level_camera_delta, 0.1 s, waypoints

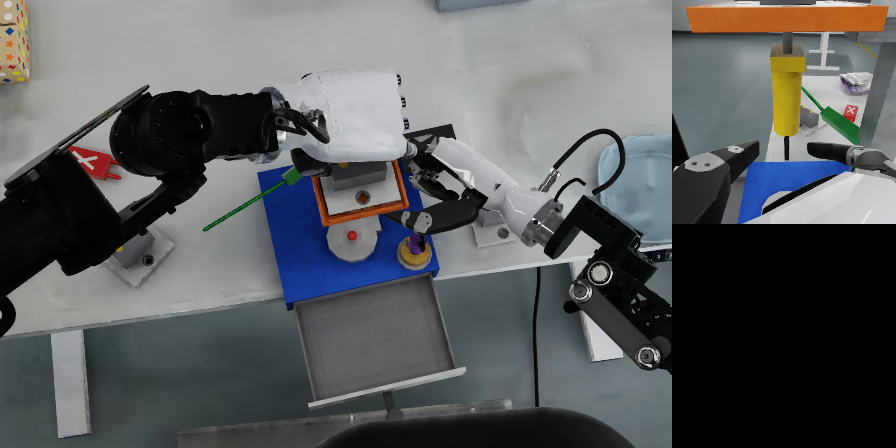R 54 986 326, -97 15 -21, -21 0 98, 34, tips -15 117 192, -16 177 201, -26 128 150, -48 134 144, -69 139 137. L 21 877 323, 6 98 -19, 97 -2 22, 51, tips 57 120 194, 59 192 202, 60 136 146, 80 139 136, 101 145 128. Camera 1181, 0 96 29, 100 0 0

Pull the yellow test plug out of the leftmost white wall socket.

R490497501500499501506t500501500i500500500 L498507497498499502483t500499500i500499500
